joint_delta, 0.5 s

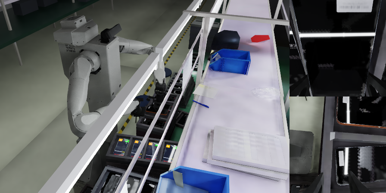R joints -54 -60 88 128 -25 -39 27, 358 -42 407, 8 53 -84, 99 9 15, 35. L joints 62 46 -87 -111 -28 -22 76, 455 87 390, -1 -7 -100, -3 100 -7, 78. Camera 921 -1433 1603, -30 77 -56, 93 36 0

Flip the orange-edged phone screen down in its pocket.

R505460522502631706459515 L464578552477492437299486
